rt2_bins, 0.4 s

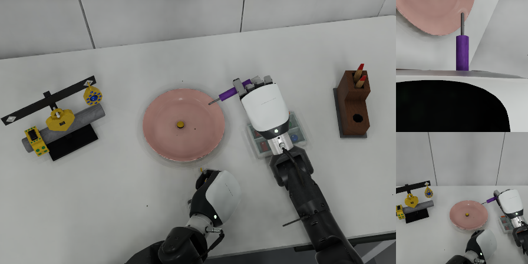R 596 -124 111, 72 40 -56, 41 41 82, 15, tips -58 135 171, -52 172 165, -41 122 106, -58 127 97, -85 124 93. L 379 -8 29, 53 32 -78, 52 -85 0, 63, tips -4 111 189, -5 194 181, 5 124 115, 23 129 113, 45 130 116. Camera -3 63 1093, 45 -7 -89, -14 -99 0

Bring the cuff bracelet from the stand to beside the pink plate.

0 128 128 128 128 128 128 255 128 128 128 128 128 128 128 128 128 128 128 128 128 128 128 131 165 144 108 133 151 66 128 128 128 128 128 128 128 128 128 128 128 128 128 128 128
